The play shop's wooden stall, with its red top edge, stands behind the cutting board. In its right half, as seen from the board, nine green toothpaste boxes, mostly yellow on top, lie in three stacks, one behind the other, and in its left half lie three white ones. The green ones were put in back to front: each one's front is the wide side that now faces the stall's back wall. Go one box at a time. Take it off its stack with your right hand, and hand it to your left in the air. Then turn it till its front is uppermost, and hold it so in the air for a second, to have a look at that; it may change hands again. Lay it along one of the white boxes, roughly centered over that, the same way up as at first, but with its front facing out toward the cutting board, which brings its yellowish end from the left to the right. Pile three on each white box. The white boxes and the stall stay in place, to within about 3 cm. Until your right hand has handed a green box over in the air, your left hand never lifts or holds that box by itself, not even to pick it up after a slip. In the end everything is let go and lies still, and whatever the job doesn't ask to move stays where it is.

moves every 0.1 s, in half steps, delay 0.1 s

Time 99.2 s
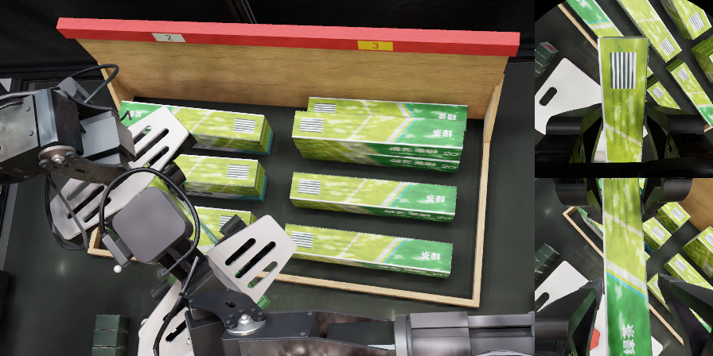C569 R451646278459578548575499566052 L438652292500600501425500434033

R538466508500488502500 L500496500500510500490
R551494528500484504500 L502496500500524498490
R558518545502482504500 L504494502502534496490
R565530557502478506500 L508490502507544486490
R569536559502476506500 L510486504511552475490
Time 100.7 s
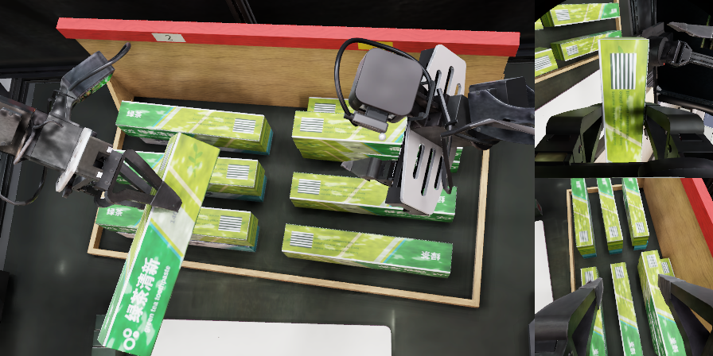C569 R488649307426564521525497597052 L444644290579557478446582518033

R510522510490492504500 L506478506479500449490
R508522506492488504500 L506482506475498441490
R504518504492490504500 L504488508473496441490
R502518502492494502500 L505496512472494449490
R498514498492496502500 L503500514478494463490
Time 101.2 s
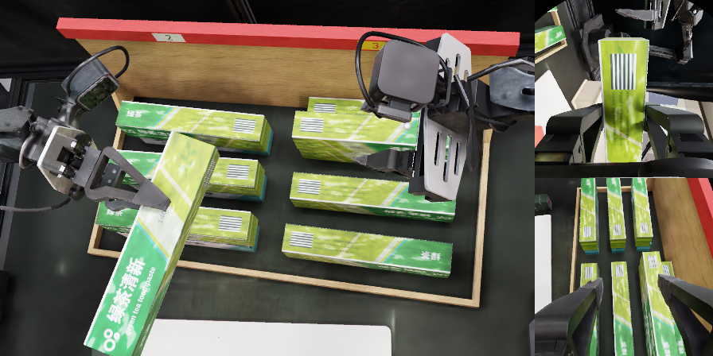C569 R491650308423562514516497599052 L445639289593517468485598509033

R496514498492498502500 L503504512483496475490
R498512500492500500500 L500506510489496488490
R498512500492502500500 L498508510492496496490
R498510500 L498508510
R500506500 L498510508
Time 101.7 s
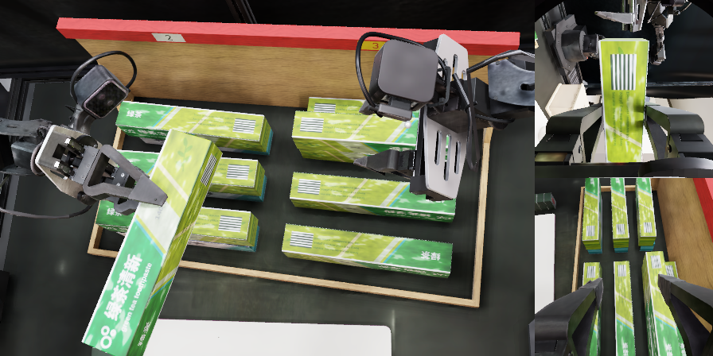C569 R490651308422562512515499599052 L445639289595501468499600501033

R500504500 L500510508
L500510508
L500508506
L498504506
hold
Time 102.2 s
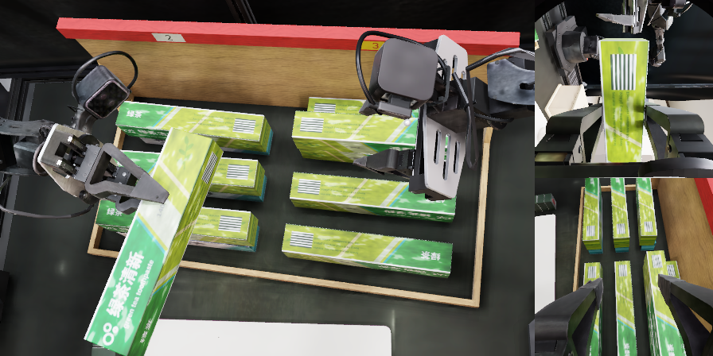C569 R490652308422562512515501599052 L445640290595501469499600500033

hold
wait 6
L500500498504500508490
L500502498507500514490
L500498500511500529490
L500484500518502541490
